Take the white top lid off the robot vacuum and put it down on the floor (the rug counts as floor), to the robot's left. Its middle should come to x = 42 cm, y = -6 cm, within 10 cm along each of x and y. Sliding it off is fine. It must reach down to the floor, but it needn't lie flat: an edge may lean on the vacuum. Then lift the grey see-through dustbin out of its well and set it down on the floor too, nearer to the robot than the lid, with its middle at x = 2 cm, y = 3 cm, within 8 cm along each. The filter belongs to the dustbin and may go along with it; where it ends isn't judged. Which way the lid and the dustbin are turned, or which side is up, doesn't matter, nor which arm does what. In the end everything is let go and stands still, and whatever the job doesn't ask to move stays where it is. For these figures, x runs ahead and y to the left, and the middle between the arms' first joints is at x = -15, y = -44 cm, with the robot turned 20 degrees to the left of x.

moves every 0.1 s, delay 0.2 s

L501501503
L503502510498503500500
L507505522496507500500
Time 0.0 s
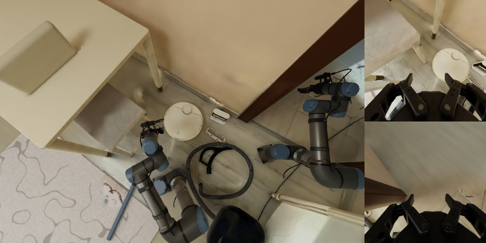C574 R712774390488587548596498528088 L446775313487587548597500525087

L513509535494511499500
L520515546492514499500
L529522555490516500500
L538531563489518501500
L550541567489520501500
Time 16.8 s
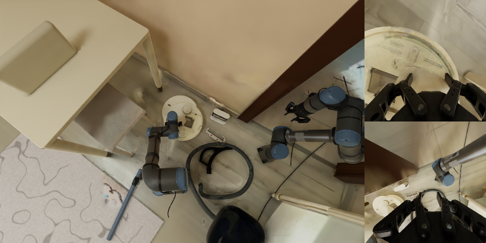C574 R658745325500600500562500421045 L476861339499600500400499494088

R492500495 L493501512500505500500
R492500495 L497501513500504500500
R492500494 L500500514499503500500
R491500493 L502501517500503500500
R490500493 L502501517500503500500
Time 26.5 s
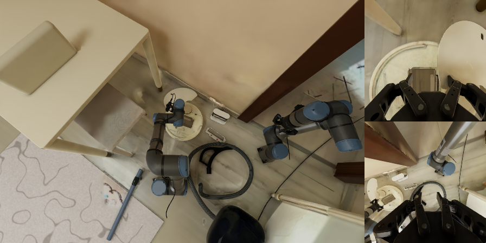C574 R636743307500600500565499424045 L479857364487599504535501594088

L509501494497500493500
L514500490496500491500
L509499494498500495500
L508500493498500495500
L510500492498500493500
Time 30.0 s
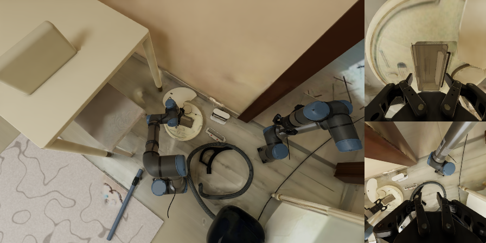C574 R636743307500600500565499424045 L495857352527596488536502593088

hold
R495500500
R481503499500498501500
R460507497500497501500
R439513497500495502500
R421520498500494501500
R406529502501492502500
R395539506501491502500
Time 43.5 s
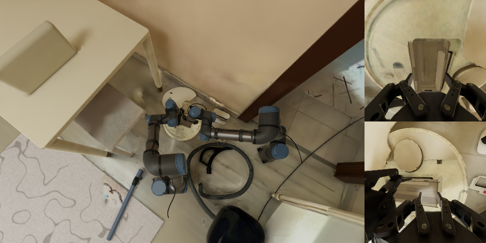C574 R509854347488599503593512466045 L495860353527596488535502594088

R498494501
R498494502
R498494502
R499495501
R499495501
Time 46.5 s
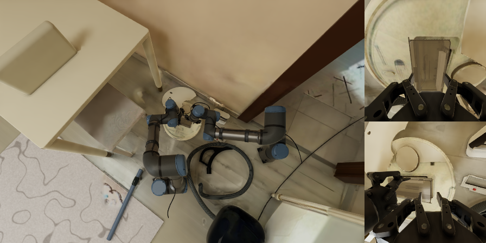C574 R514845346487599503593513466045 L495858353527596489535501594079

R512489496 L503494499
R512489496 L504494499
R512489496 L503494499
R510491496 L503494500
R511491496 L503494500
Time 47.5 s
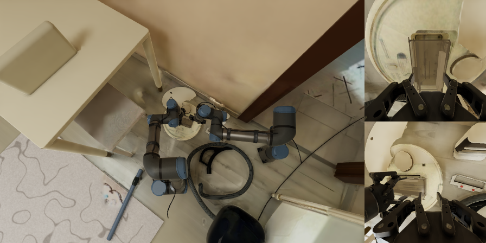C574 R523835343487599503593513466045 L498854351527596489535501594079

R512489496 L505494499
R512489496 L505494498
R512490496 L504493498
R512489496 L503492496
R512489495 L502492496500500501490
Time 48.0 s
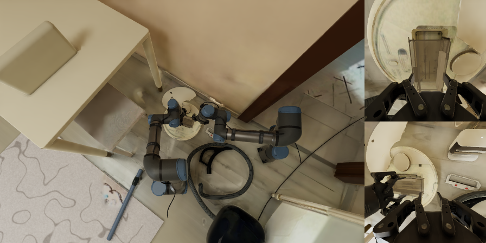C574 R528830341487599503593513466045 L500852350527596489535501594079

R512489495 L502492495
R512489495 L502492495
R512489496 L501491495
R512489496 L501492494
R512490496 L501492495501500501490
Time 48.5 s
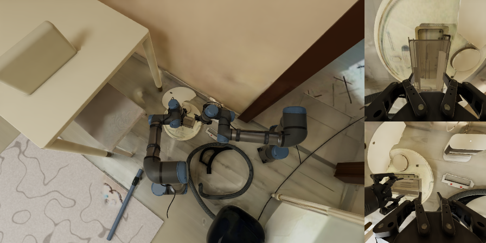C574 R532825339487599503593513466045 L500848348526596489534502594079

R523477491 L499480485501500502490
R535464487 L497468475502500504490
R541457485 L494459467502500504490
R538460486 L494460467502500504490
R525475491 L496470476502500503490
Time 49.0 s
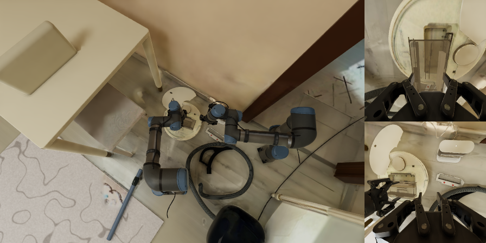C574 R543814335487599503593513466045 L500839342523597490534501594079

R515486495 L497480484
R507496498 L499488490
R507495497 L498488490500500501490
R506495497 L498488490
R506495498 L498489491501500502490
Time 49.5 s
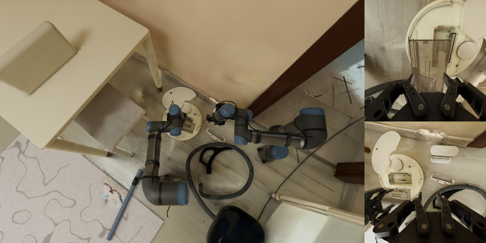C574 R551804332487599503593513466045 L498828333519598493534500594079

R506496498 L499489492
R504497499 L499494495
R502499499 L499495495
L499495496
R501500500 L499493494500500501490
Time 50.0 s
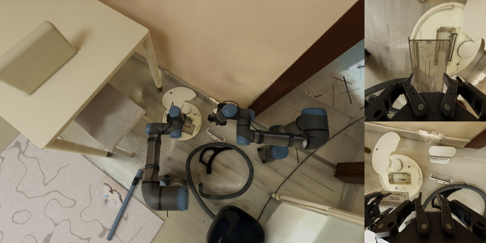C574 R553802331487599503593513466045 L498823329517598494534500594079

L499493495
L499493496
L499494497
L499494497501501501490
L499495497
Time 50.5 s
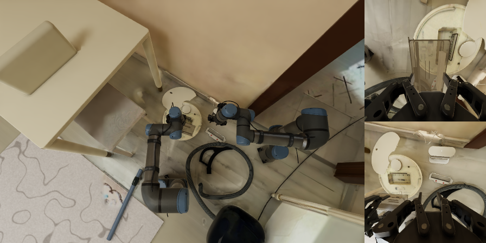C574 R554802331487599503593513466045 L497821327516598493534501594079

L500495497
L500496497
L500496498
R500499500 L500497498
L500497499
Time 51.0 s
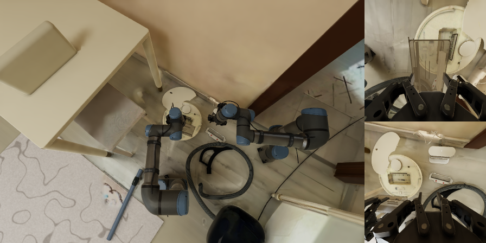C574 R554802331487599503593513466045 L497819325515599494534500594079

L500497498
L499498498
L499497499
L499497499
L500497499
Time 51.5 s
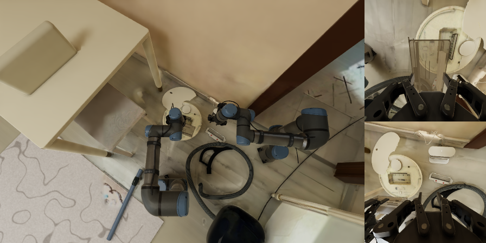C574 R554802331487599503593513466045 L497818324515599494535500594079

L500497499501500501490
L500497499
L500497498
L500498498
L500499498
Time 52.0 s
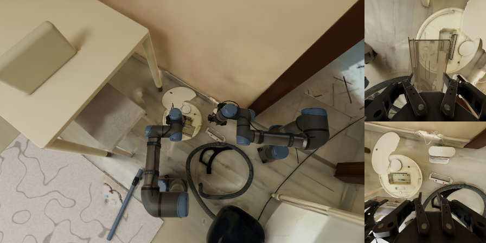C574 R554802331487599503593513466045 L497817324514599495534500594079

hold
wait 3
L492506499
L473522495
L447543487500501501490
L427563475500503501490
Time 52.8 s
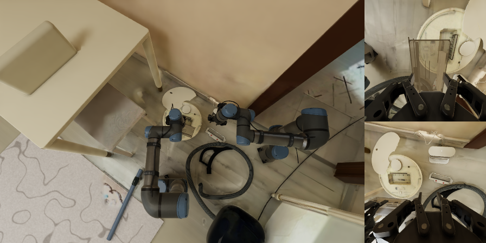C574 R554802331487599503593513466045 L495818323514599495535500594079

L419575461500503501490
L422581447500503500490
L434578439500503500490
L451569438500503499490
L469555447500503499490
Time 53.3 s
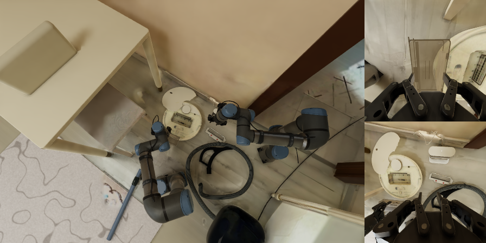C574 R554802331487599503593513466045 L466844310513599494537501593079

L483535465
L493515485
L498503497
hold
hold
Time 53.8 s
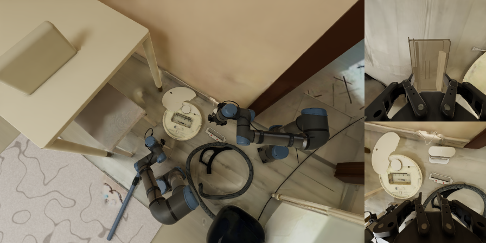C574 R554802331487599503593513466045 L452866289514599493541500591079

hold
L500501500
L500502500
L500503500
L500503500
L500503500
L500503500
L500503500
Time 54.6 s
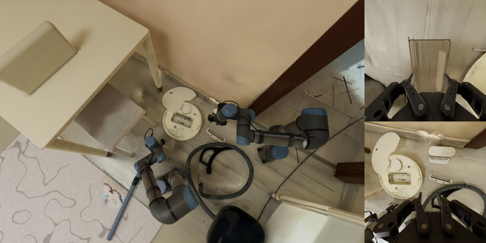C574 R554802331487599503593513466045 L452867289514599494541500591079

L500503500
L500503500
L500504500
L500504499
L500503499
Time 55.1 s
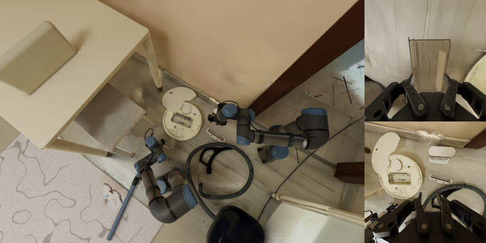C574 R554802331487599503593513466045 L452868289514599494541500591079

L500503500
L500503500
L500503500
L500503500
L500503500
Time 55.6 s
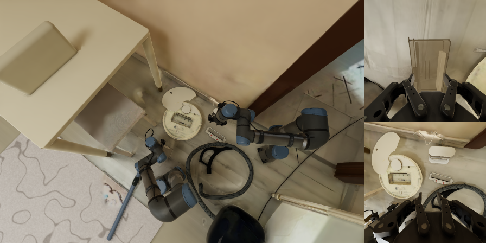C574 R554802331487599503593513466045 L452870289514599494541500591079

L500504500
L500503499
L500503500
L500502500
L500502500
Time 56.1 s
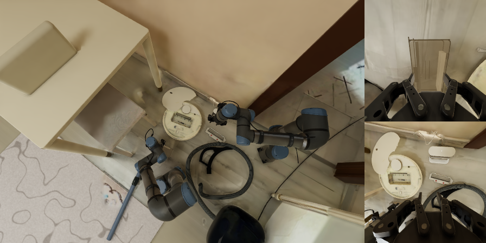C574 R554802331487599503593513466045 L452871289514599494541500591079

L500503499
L500503499
L500503500
L500503500
L500503500
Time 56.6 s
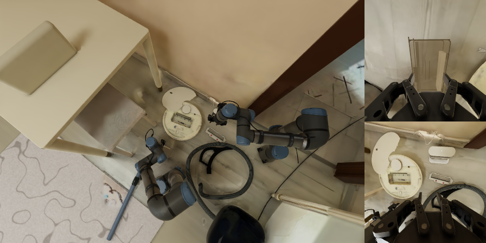C574 R554802331487599503593513466045 L452872289514599494541500591079

L500503500
L500503500
L500503500
L501502500
L500502500
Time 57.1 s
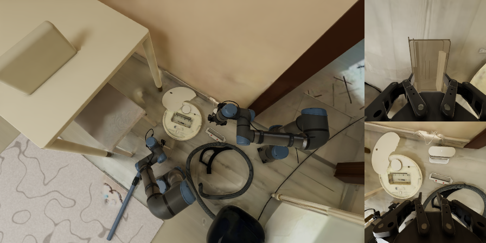C574 R554802331487599503593513466045 L452873289514599494541500591079

L500503499
L500503499
L500502500
L500502500
hold
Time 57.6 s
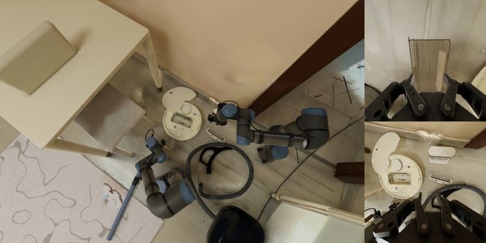C574 R554802331487599503593513466045 L452874289514599494541500591079

L500502500
L500502500
L500500500
hold
hold
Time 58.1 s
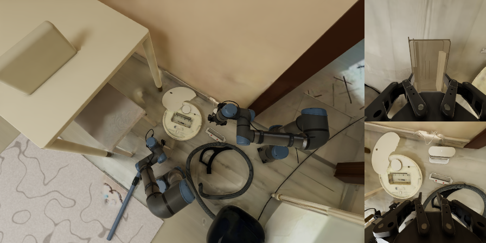C574 R554802331487599503593513466045 L452874289514599494541500591079

hold
hold
L500499500500500500514
L500499500500500500509
L500499500500500500509
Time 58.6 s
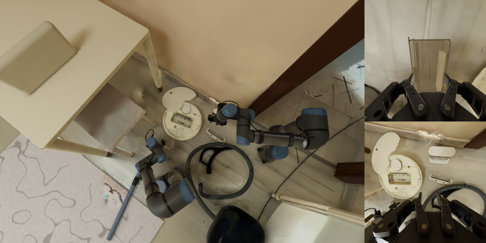C574 R554802331487599503593513466045 L452874289514599493541500591079

L500499500500500500505
L500496500
L499492500
L499485501
L498479501
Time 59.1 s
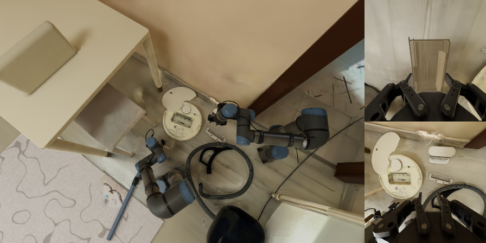C574 R554802331487599503593513466045 L452873289514599493541500591087

L498471501
L497467501
L497466501
L497468501
L499480500
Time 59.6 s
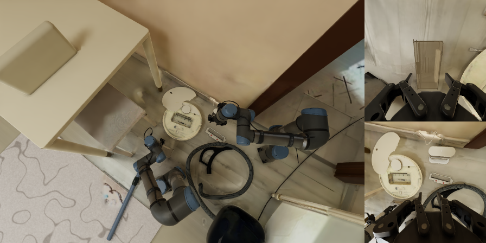C574 R554802331487599503593513466045 L451862290514599493541500591087

L499491500
hold
hold
hold
hold
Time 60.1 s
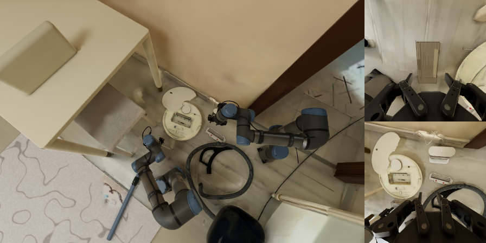C574 R554802331487599503593513466045 L451856290514599493541500591087

hold
hold
hold
hold
hold
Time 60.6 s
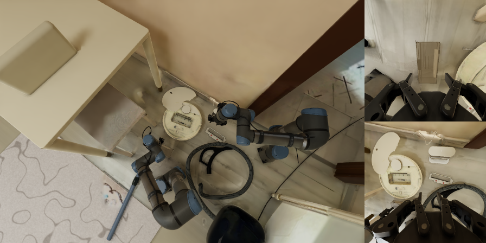C574 R554802331487599503593513466045 L451856290514599493541500591087

hold
hold
hold
